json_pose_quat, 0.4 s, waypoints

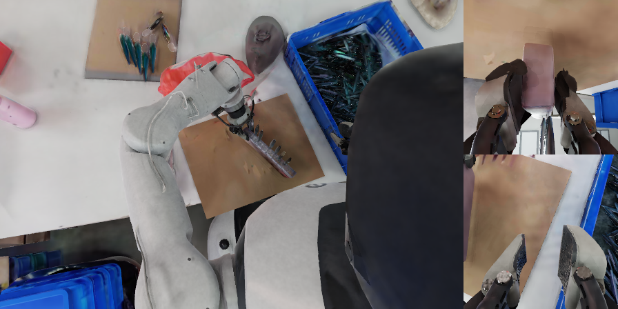R 296 -203 189, 73 47 -50, 54 -84 0, 29. L 373 51 64, -41 -27 -87, 58 -81 -2, 22. Camera 107 151 950, 22 -4 -98, -16 -99 0
{"right": {"position": [0.296, -0.203, 0.189], "rotation": [0.143, -0.829, -0.245, -0.481], "gripper": 0.029}, "left": {"position": [0.373, 0.051, 0.064], "rotation": [0.066, 0.921, 0.297, -0.243], "gripper": 0.022}}

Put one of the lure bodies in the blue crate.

{"right": {"position": [0.228, -0.184, 0.172], "rotation": [0.186, -0.802, -0.312, -0.474], "gripper": 0.028}, "left": {"position": [0.389, 0.001, 0.055], "rotation": [0.078, 0.899, 0.361, -0.237], "gripper": 0.012}}
